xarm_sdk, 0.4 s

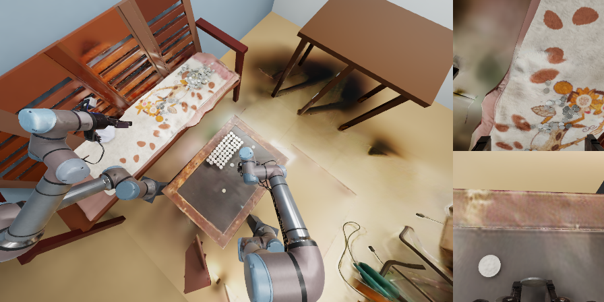R 391 -258 29, -15 -40 -91, -94 33 1, 24. L 370 539 352, 48 1 -87, -1 100 1, 88. Camera 250 -94 989, 23 9 -97, 34 -94 0
right.set_servo_cartesian([391.4, -258.2, 28.5, 179.5, -25.2, -109.0])
right.set_gripper_position(236)
left.set_servo_cartesian([370.3, 539.5, 351.7, 179.6, 29.0, -179.6])
left.set_gripper_position(850)

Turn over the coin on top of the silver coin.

right.set_servo_cartesian([386.7, -254.4, 17.9, 179.5, -49.5, -108.7])
right.set_gripper_position(124)
